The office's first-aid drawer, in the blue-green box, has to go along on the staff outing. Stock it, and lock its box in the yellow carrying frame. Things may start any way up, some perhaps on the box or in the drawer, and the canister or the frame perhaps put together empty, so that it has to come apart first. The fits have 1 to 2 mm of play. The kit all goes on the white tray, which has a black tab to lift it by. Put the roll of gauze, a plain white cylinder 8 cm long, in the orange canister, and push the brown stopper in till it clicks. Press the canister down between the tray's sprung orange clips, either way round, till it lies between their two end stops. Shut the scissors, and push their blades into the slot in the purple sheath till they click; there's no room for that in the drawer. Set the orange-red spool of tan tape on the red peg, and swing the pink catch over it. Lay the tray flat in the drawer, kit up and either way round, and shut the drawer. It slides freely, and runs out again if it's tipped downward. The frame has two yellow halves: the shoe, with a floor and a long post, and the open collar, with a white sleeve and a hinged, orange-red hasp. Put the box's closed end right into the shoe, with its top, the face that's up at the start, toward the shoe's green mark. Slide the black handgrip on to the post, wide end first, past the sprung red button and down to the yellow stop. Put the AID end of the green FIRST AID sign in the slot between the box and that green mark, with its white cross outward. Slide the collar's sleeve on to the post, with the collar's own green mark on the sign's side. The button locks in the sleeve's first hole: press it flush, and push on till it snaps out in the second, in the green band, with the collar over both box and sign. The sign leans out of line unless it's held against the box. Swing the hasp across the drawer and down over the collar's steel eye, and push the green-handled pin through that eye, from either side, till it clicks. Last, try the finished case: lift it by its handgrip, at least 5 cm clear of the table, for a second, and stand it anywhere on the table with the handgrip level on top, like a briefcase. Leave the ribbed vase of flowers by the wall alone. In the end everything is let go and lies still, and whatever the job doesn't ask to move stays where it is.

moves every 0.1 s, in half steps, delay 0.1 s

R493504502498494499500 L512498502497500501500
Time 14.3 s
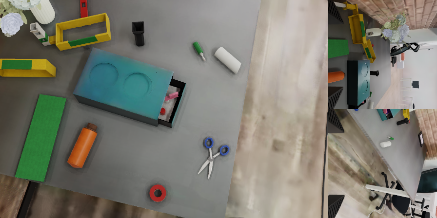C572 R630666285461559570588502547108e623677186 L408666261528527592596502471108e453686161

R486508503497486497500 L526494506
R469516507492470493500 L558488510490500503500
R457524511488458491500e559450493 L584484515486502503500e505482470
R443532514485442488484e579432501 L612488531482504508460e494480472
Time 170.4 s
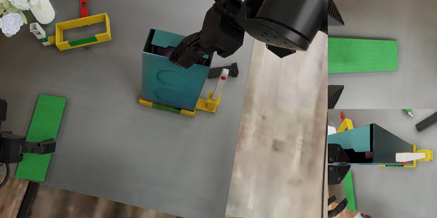C572 R506658331450586505477492403003e595594282 L413712301505594534599500484104e392624205

R485512483509498493498
R485514483507498492498
R491518490504500495498
R495520496
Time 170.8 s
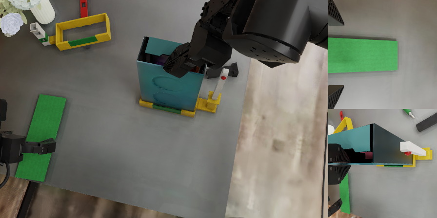C572 R503660327454588509477498403003e593594282 L413712301505594534599500484104e392624205

R500516500
R502510501
R502504501
R503502503e503492497
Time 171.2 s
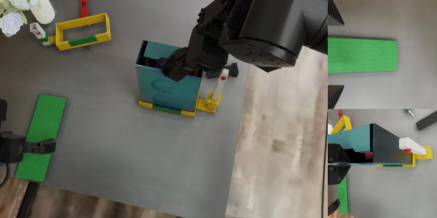C572 R502663327454588510477499403003e593595283 L413712301505594534599500484104e392624205

hold
R505500504
R505500504
R505500504
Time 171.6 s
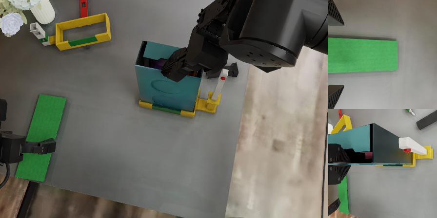C572 R502663327454588509477498403003e593594282 L413712301505594534599500484104e392624205

R503500503
R503500503
R505500504503500499514
R505500504503500499509
R506502502503500499506
R508508501
R508508501
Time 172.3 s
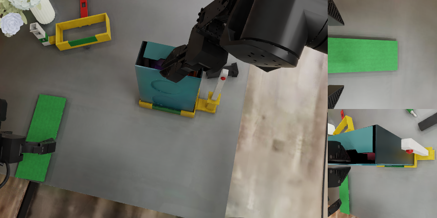C572 R501662327453588510478499403011e593594282 L413712301505594534599500484104e392624205

R508508501
R513498501
R520486499
R532454502497506501532
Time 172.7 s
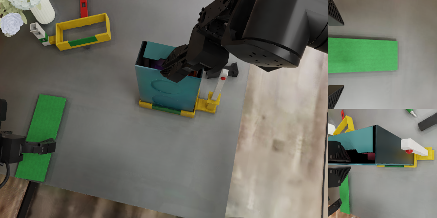C572 R502661327453588510478499403011e594593282 L413712301505594534599500484104e392624205

R541428505496512505532
R539406528489536517524
R536398546480556529509
R537432555476566529500
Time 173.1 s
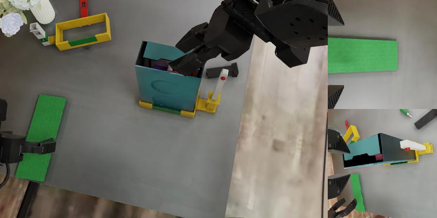C572 R507644329447584513461489408041e600589279 L413712301505594534599500484104e392624205

R537468553473570526500e547508490
R543510549467574519500e554516489
R554532553463578512500
R555556545459578506500
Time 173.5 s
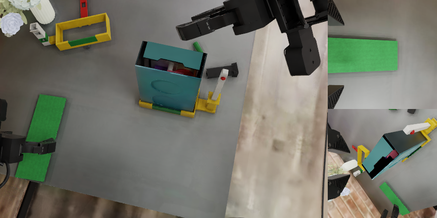C572 R511635337440576524432466435042e607591278 L413712301505594534599500484104e392624205

R553570535461572502500
R546576526460568499500
R543580523458566497500e518540505
R540590520457566496500e506546511
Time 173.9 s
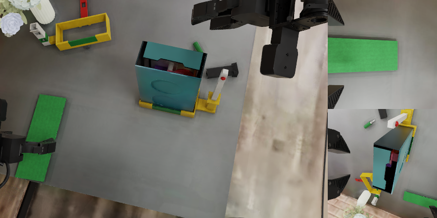C572 R521646348454583533413451501042e616595276 L413712301505594534599500484104e392624205

R534594513455566500500
R536604507454564497500
R537614504453562495500
R536628501455560495500
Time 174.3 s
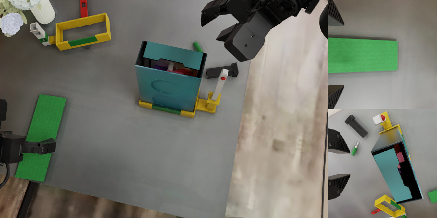C572 R529663353468592523428461557042e615602278 L413712301505594534599500484104e392624205

R536634501457562494500e470564523
R536644495459558495500e468578522
R525648490462554498500
R524634492470546499500
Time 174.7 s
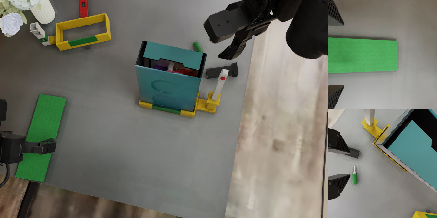C572 R535685354477597510458481589042e609612282 L413712301505594534599500484104e392624205

R521616491475538499500
R516582491482526497500
R507554492490514498500e482538502
R502526494496506500500e494524500
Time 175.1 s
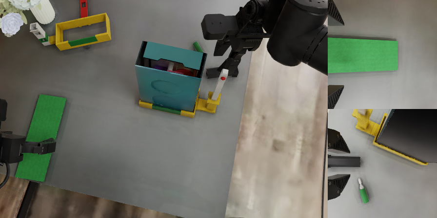C572 R540706354478598499486498599042e602622284 L413712301505594534599500484104e392624205

R501516492
R502508494
R502508494
R500508494
